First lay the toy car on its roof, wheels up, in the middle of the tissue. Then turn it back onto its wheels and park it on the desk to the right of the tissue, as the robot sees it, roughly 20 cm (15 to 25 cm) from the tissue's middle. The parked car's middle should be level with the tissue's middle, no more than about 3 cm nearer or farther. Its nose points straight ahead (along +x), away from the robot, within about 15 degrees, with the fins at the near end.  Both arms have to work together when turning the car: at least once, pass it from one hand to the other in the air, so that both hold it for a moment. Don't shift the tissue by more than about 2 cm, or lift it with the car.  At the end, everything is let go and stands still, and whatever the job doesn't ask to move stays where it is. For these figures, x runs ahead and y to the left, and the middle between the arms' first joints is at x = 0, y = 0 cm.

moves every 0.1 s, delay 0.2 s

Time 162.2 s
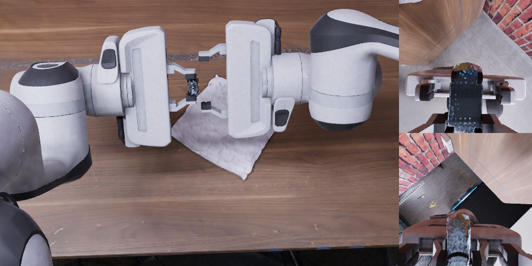C565 R497691364400504498505572431076e621640289 L497687359600500505496429571028e441607267

R494503504
R494503504501501499500
R496503504
R498503503
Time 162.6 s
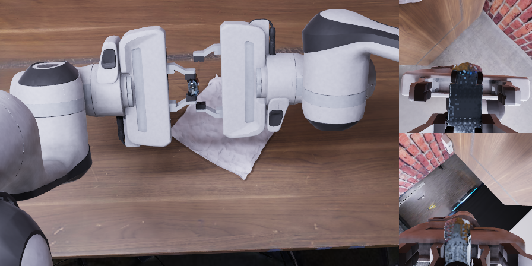C565 R495692365400505499505573432076e620640290 L497687359600500505496429571028e441607267

R500502503
R501501503
R502501503500500500495
R502501503500500500495
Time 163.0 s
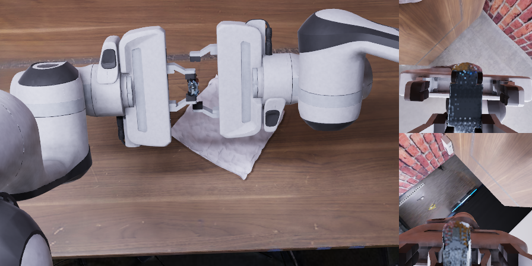C565 R494692365400506499505573432075e619640291 L497687359600500505496429571028e441607267

R502502502500500500491
R502502502500500500491
R501502502500500500491
R501502502500500500491
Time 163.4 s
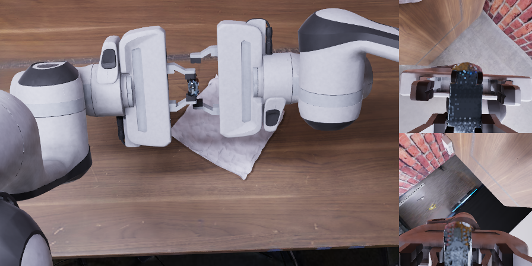C565 R494692365400506499505573432054e619640291 L497687359600500505496429571028e441607267

R501502502500500500491
R501502502500500500491
R501502502500500500491
R501501502500500500491
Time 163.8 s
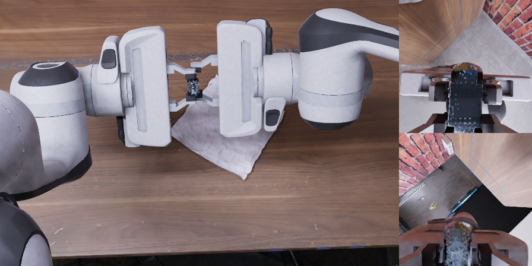C565 R494692365400506499505573432044e619640291 L497687359600500505496429571028e441607267

R501501501500500500491
R501500501500500500491
R501500500500500500491
R501500500500500500491
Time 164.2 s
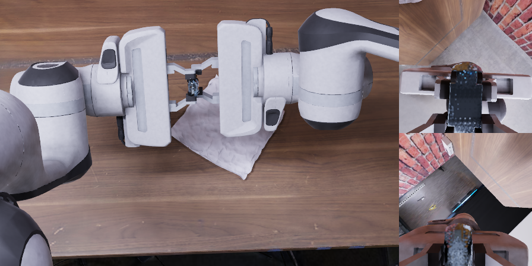C565 R494693365400506500505573432025e619640291 L497687359600500505496429571028e441607267

R501500500500500500495
R501500500500500500495
R501500500500500500495
R501500500500500500506
